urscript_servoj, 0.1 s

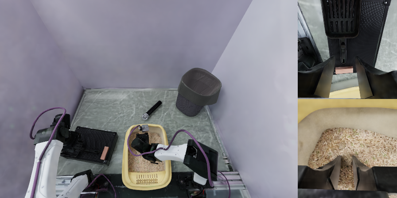R joints 65 103 50 5 37 44, 244 27 36, 77 23 -60, 19 -97 -14, 27. L joints 16 61 63 -77 -19 -64, 173 380 186, 16 38 -91, 98 -17 10, 45. Camera -50 -2 858, 63 -4 -78, -3 -100 3
servoj([1.1352, 1.7988, 0.8676, 0.0851, 0.6391, 0.7665]) # right
rq_move(178) # right
servoj([0.2718, 1.0653, 1.1081, -1.3415, -0.3312, -1.1085]) # left
rq_move(123) # left

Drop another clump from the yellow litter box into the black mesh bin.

servoj([1.1319, 1.6599, 0.9889, -0.1672, 0.6376, 0.7632]) # right
rq_move(255) # right
